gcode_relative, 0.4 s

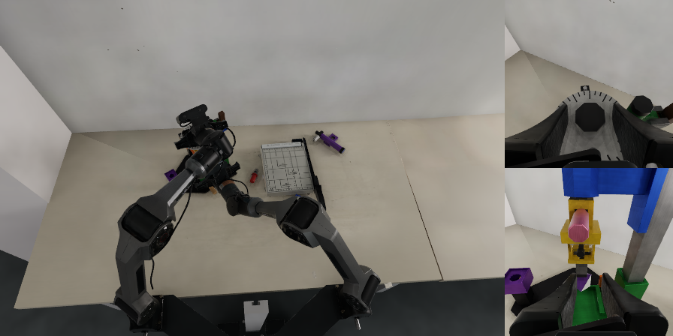R 448 120 101, 86 44 -25, 46 -89 1, 26. L 478 146 255, 72 38 -58, 47 -88 0, 49. Camera -130 5 992, 53 -3 -85, -6 -100 0

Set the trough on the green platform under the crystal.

T1 G91 G1 X-2.1 Y-0.8 Z1.1
T2 G91 G1 X-0.5 Y0.0 Z0.4 A0.0 B0.0 C0.0 S49.6
